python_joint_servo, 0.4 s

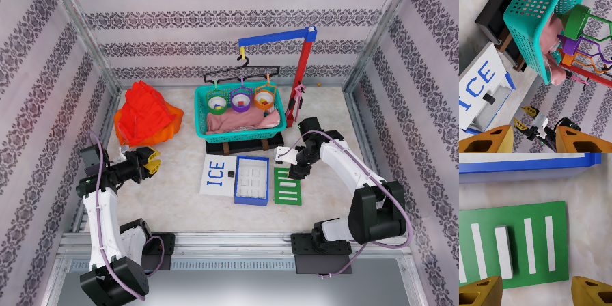R joints 11 80 55 -55 -13 -69, 251 -218 107, 13 24 -96, 98 -17 9, 43. L joints 23 46 41 -46 61 -60, 227 242 233, 62 -68 -39, 48 -6 88, 26. Camera -164 -4 945, 50 2 -87, 0 -100 -2
right.servo_j([0.200, 1.389, 0.957, -0.957, -0.220, -1.200])
right.gripper.move(0.043)
left.servo_j([0.393, 0.808, 0.708, -0.797, 1.070, -1.051])
left.gripper.move(0.026)

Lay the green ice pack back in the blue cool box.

right.servo_j([0.202, 1.379, 0.972, -1.109, -0.164, -1.304])
right.gripper.move(0.042)
